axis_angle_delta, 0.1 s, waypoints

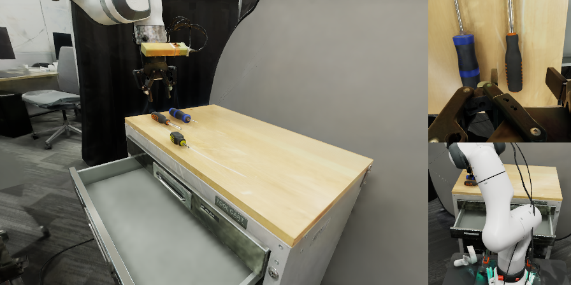R 662 300 97, 10 -3 -99, -99 6 -10, 62. Camera 320 -367 265, 62 67 -41, 75 -65 7

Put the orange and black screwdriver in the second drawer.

position: 0.2 0.8 -0.5; rotation: 0.59 0.64 0.50 2.9; gripper: 6.1
